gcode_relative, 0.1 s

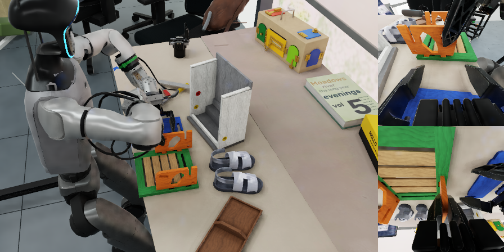R 236 -25 53, 34 0 -94, 1 100 0, 8. L 236 32 32, 6 -93 -37, -100 -6 0, 79. Camera 159 -756 767, 16 73 -67, 98 -21 0

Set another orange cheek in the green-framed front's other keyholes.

T1 G91 G1 X0.2 Y0.4 Z0.1 A0.0 B0.0 C0.0 S0.0
T2 G91 G1 X0.0 Y0.0 Z0.0 A0.0 B0.0 C0.0 S79.8
